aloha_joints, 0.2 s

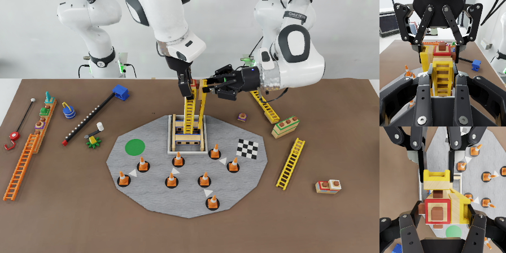R joints 8 0 28 -108 12 117 -56, 457 -9 267, 1 25 -97, 100 -1 0, 67. L joints -26 -7 6 -135 -90 110 127, 451 43 279, -1 -98 -22, -100 1 0, 31. Camera 1055 -45 890, -59 4 -81, 3 100 3
[-0.449, -0.118, 0.098, -2.356, -1.566, 1.926, 2.213, 0.36, 0.146, 0.005, 0.485, -1.879, 0.206, 2.051, -0.985, 0.77]

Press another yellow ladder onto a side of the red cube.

[-0.452, -0.121, 0.092, -2.345, -1.559, 1.934, 2.185, 0.01, 0.146, 0.005, 0.485, -1.879, 0.206, 2.051, -0.985, 0.32]
